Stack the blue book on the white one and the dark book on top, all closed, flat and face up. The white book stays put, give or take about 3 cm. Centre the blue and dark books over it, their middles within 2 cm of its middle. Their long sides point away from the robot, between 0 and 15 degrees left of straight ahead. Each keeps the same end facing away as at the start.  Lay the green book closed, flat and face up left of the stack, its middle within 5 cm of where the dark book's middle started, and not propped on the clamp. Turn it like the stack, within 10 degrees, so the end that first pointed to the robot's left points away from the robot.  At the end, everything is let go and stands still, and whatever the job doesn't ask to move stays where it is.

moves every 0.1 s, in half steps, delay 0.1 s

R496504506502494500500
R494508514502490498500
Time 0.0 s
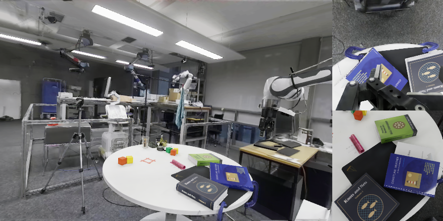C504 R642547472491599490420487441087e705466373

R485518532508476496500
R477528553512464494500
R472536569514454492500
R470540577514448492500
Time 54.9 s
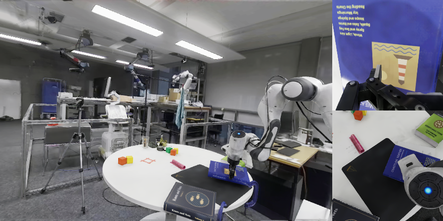C504 R618621517515589543468545417087e652477433

R496510584502526494500
R496518576502522494500
R496524566500518496500
R495522552500514496500
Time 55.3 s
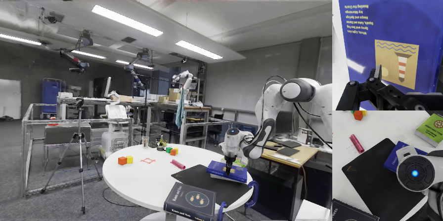C504 R618619524520589542458546422087e651479434

R495522548500512496500
R495520548500512494500
R495520550500514494500
R495520550500514496500
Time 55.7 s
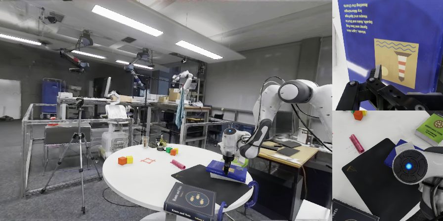C504 R617620527523589541454547424087e650480436

R495522544500512496500
R497520538500508496500
R499520534500506496500
R499520532
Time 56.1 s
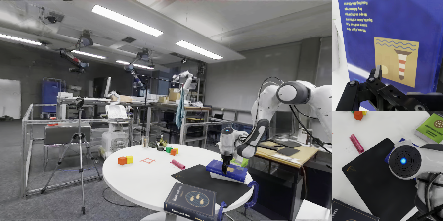C504 R617620528524588540452547426087e649481437

R499520530
R499520528
R501520528
R501520526
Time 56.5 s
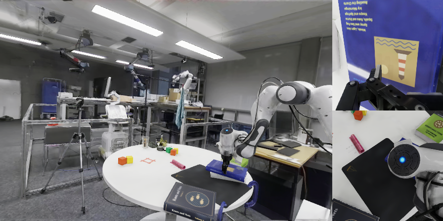C504 R617620530525588540451547427087e649482437

R501518522
R502514516
R502510512
R502506510
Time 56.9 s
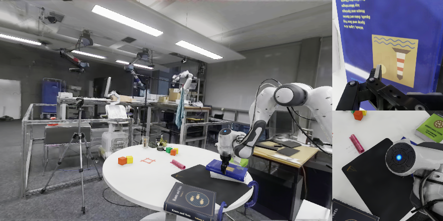C504 R617622531526588540451547427087e647484439

R504504508
R504504506
R504502504
R504502504
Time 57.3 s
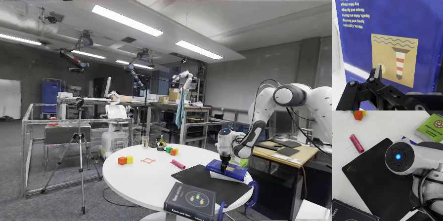C504 R617622532526588540451547427087e647484439

R504502502
R504502502
hold
R488494484
R471488467502496498500
R450462433512494494500
R429436402520492491500
R427424390526492489500
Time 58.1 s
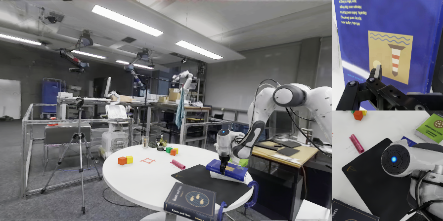C504 R612621529528586543454551428087e645483436

R437420384524492491500
R453424389522494493500
R480442417516496498500
R482454418516496498500
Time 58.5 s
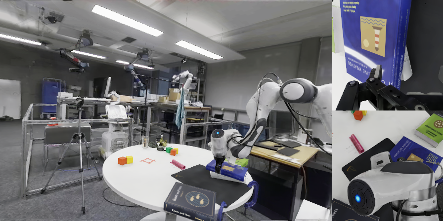C504 R600612516531579553460561432087e642479426

R478462415516496498500
R467464403518494498500
R474470417514494500500
R470474413514494500500
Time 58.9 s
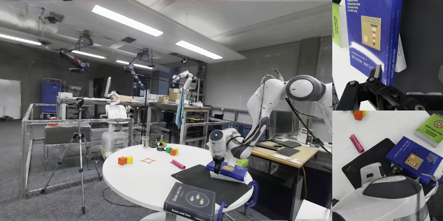C504 R595609508533574559463567436087e641477420

R468478411514494498500
R461480403516494498500
R470482417512494500500
R466484415514494500500
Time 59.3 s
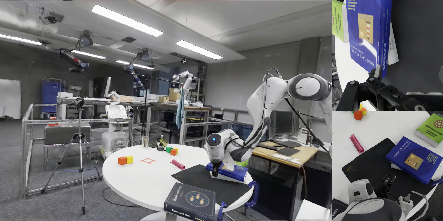C504 R589608498533570564466572440087e639477415

R466488415514494498500
R459490407516492498500
R466492423514492500500
R462496423514494500500
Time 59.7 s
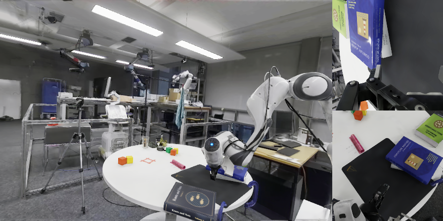C504 R583607487534565568469576443087e636477411

R458496425516494498500
R448498417518494498500
R456498431514494500500
R452500427514494500500
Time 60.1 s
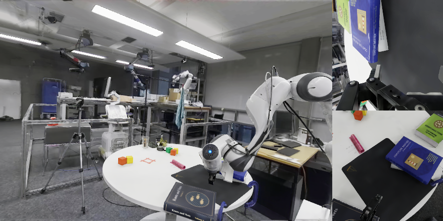C504 R577607478533559573473580447087e633479407

R452500425514496498500
R448500415516496498500
R458500427514498500500
R456502423514498500500
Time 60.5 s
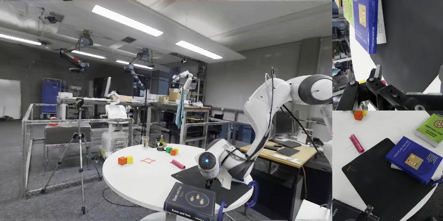C504 R570607468533554578476584452087e628482402

R454502421514498498500
R448502413514498498500
R458502427512498500500
R456502425512498500500
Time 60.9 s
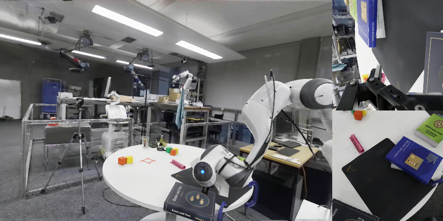C504 R563607459533548581480588457087e623487397

R454500423514498498500
R448500415516496498500
R456500427512498500500
R456502423514496500500
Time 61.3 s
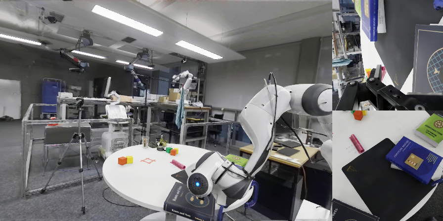C504 R556607449532542585483591462087e619492392

R452502421514498500500
R446500413516496500500
R456500427512498500500
R454502423512498500500
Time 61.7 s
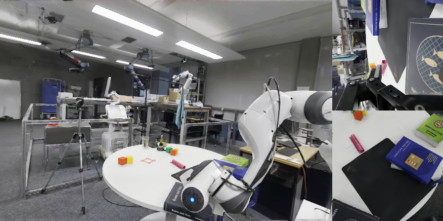C504 R550608440531536588486593467087e614499387

R452502421514498498500
R444500414514496496500
R456500427512496496500
R454510425514494496500
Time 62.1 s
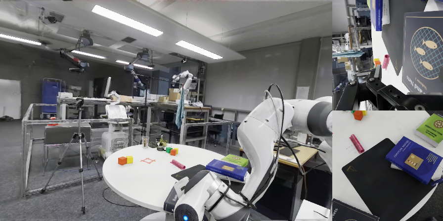C504 R543608431531529591488596473087e611508381

R450518423516494494500
R454516433514496496500
R456534441518494494500
R461550449522492493500
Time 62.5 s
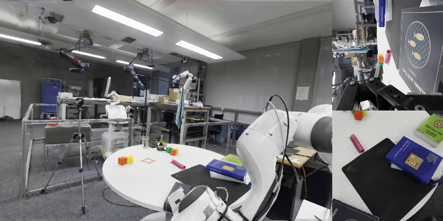C504 R538611422530522593491597479087e607520375

R469566467524490491500
R473570479526490491500
R476562489524488493500
R474536491518490498500
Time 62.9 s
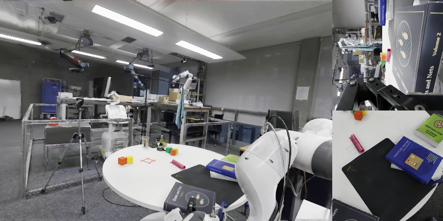C504 R538623420530512595497599488087e605535371

R474522489516490500500
R474512487514490500500
R474508487512490500500
R478508485512490500500
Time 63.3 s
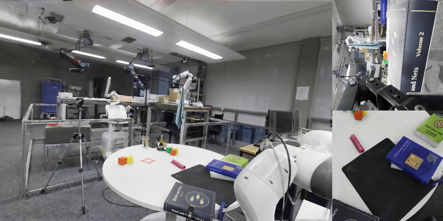C504 R537629421529507596499600493087e605546370

R478506487512490500500
R480504485510490500500
R480502485510490500500
R480502485510490498500
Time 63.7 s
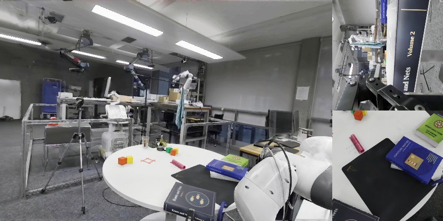C504 R537633422528504596500600496087e606552370

R478500487510490500500
R478494485508490500500
R480490485508490500500
R480484483506492502500
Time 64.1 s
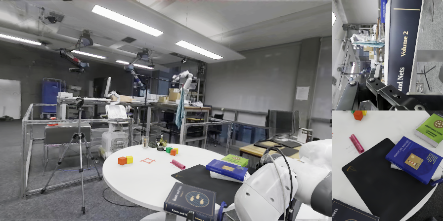C504 R537635422528502596501600498087e607556370

R480482483506492502500
R480480483506492502500
R480482485506492502500
R486486486504492500500
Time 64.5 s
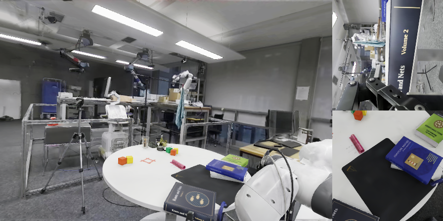C504 R536634421526501596500600499087e607557370

R492492490502494500500
R496496496
hold
R500498506
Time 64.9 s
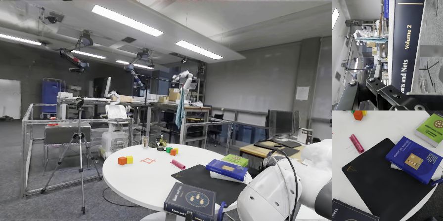C504 R534633419524500597500600500087e607557369

R502500504
R502500504
hold
hold
hold
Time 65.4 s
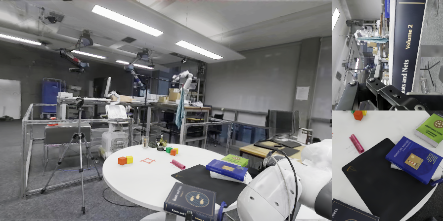C504 R535633420524499597501600501087e607557369

hold
hold
hold
hold
hold
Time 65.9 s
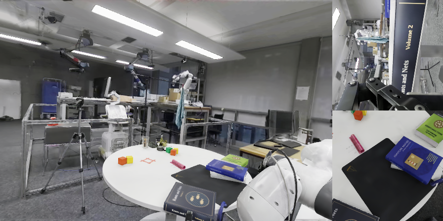C504 R535633420524499597501600500087e607556369

hold
hold
R502504498
R502504498
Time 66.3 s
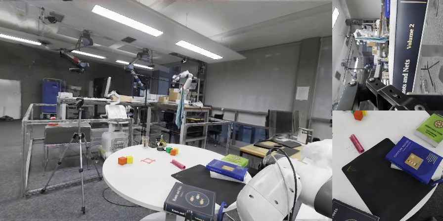C504 R534632420524500597501600500087e607555369

R502504498
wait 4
R502498508
R504496518
R507494532
R509490542
R511488548
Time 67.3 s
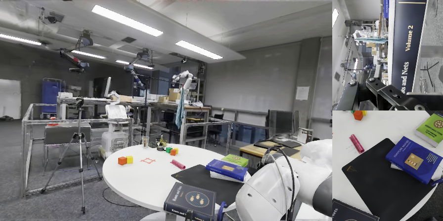C504 R535633423524500597500600500087e606554370

R511488550
R511488546
R509488542
R507488534
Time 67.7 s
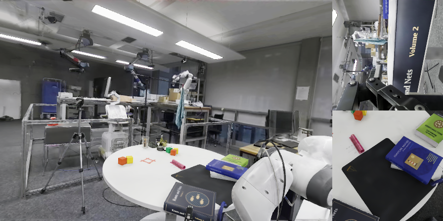C504 R537633430525501597500600499087e605549372

R507488528502498500490
R505490524502498500490
R503490524502498500493
R501490524
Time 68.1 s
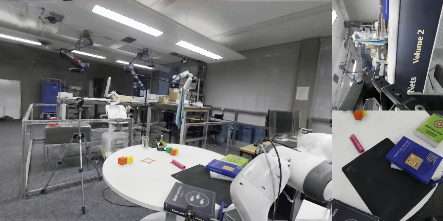C504 R539633433525501597500600499077e605547374

R501490520
R498490518
R498490516
R498490512502496500478
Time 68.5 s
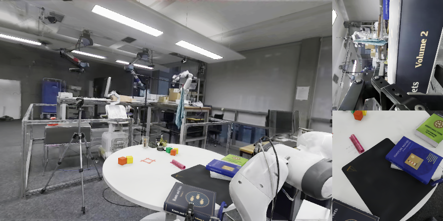C504 R539633435525501597501600499077e604546374

R496490510502496500478
R496490506502498500480
R496490506502498500490
R496490506
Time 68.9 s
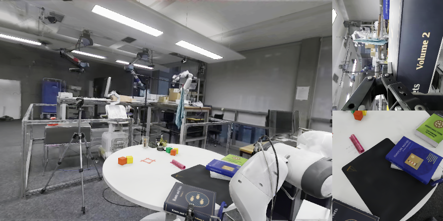C504 R539633436525501597501600499055e604545375

R496492506
R496492504
R496494502
R496496500
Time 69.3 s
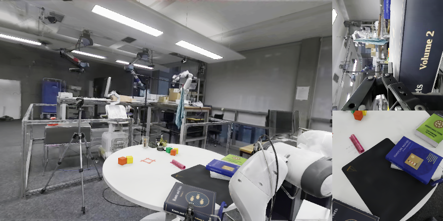C504 R539632437525501597501600499055e604545375

R498498498
hold
hold
R500500498502500500472
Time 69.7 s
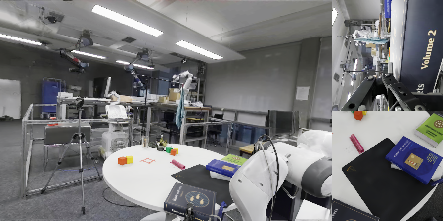C504 R539632437524500597501600500055e604544374

R500500498502500500472
R500498500502500500475
R500496500502502500479
R500496500502502500479
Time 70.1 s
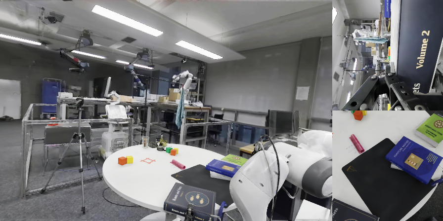C504 R539632436524500597501600500048e604545374

R500496500502502500479
hold
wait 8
R500496502
R500496502
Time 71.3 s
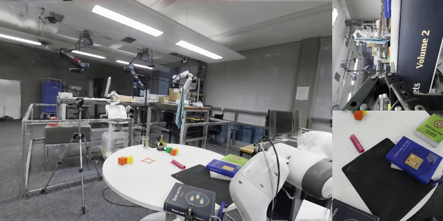C504 R539632436524500597501600500048e604545374

R500496502
R500496502
R500496502
R500496502
R500496502
R500496502
R500496502
R500496502
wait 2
R500488500
R500480500
R500458500
R500434500
R500408500
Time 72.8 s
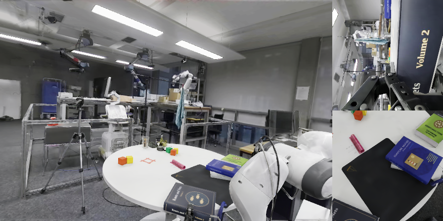C504 R539632437525500597501600499049e604544374

R500386500
R502370500
R506356500506496498490
R510344500508496498490
